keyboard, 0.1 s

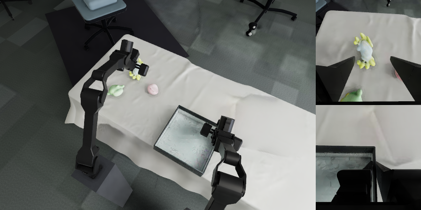R 314 955 397, 29 82 50, 87 -1 -49, 3. L -122 889 778, 25 82 52, 90 0 -44, 85. Camera 996, 0 86 51, 100 0 0

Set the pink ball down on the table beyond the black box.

R> x3 L> d12 f2 s18
